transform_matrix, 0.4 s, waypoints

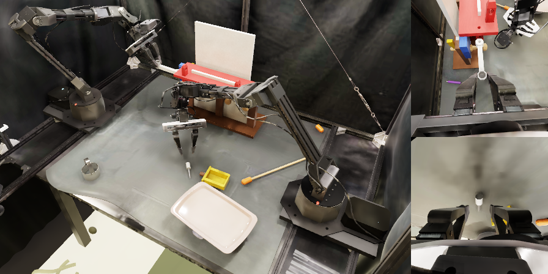R -16 -13 51, -40 -32 -86, 63 -77 -1, 32. L 202 252 216, 1 -69 -72, -100 -1 -1, 19. Camera -682 -461 855, 64 36 -68, 49 -87 0
right matrix: 0.659 0.635 -0.404 -0.016 0.546 -0.773 -0.324 -0.013 -0.518 -0.007 -0.856 0.051; gripper: 0.032
left matrix: 0.002 -1.000 0.011 0.202 -0.723 -0.009 -0.691 0.252 0.691 -0.007 -0.723 0.216; gripper: 0.019

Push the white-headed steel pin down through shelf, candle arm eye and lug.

right matrix: 0.659 0.634 -0.404 -0.016 0.546 -0.773 -0.324 -0.013 -0.517 -0.007 -0.856 0.050; gripper: 0.033
left matrix: -0.005 -1.000 0.005 0.201 -0.722 0.000 -0.692 0.246 0.692 -0.007 -0.722 0.218; gripper: 0.000
